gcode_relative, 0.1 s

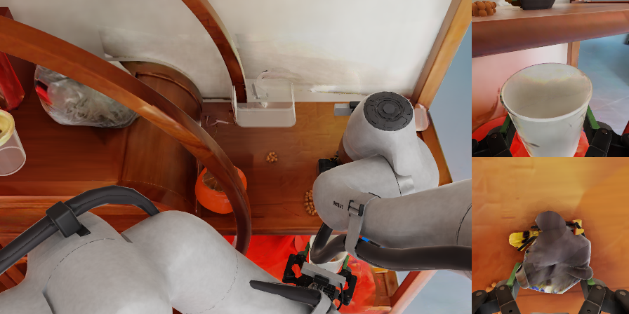R 569 -236 20, 30 -5 -95, 0 -100 5, 71. L 463 -199 -106, 92 -36 -17, -37 -93 0, 75. Camera 8 -1 857, 60 0 -80, 0 -100 0

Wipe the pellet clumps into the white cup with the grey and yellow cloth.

T1 G91 G1 X6.4 Y16.3 Z-0.8 A-0.1 B0.1 C0.7 S45.7
T2 G91 G1 X0.3 Y6.8 Z0.7 A0.0 B0.0 C0.2 S50.3
